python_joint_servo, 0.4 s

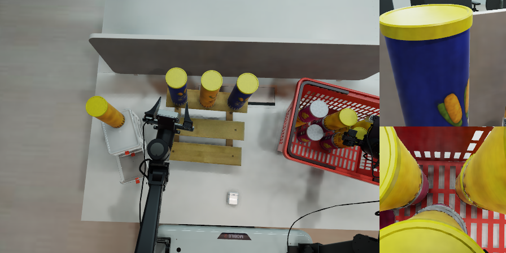R joints -15 110 110 -60 -2 -1, 464 -425 204, 46 -11 -88, -24 -97 -1, 67. L joints -3 94 73 19 7 2, 537 261 323, 98 -16 -7, -17 -99 -1, 87. Camera 315 193 1079, 19 1 -98, 4 -100 -1
right.servo_j([-0.270, 1.927, 1.921, -1.043, -0.034, -0.012])
right.gripper.move(0.067)
left.servo_j([-0.050, 1.633, 1.268, 0.334, 0.123, 0.028])
left.gripper.move(0.087)

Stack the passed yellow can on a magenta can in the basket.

right.servo_j([-0.272, 1.920, 1.921, -1.032, -0.018, -0.009])
right.gripper.move(0.025)
left.servo_j([-0.049, 1.631, 1.272, 0.343, 0.121, 0.019])
left.gripper.move(0.088)
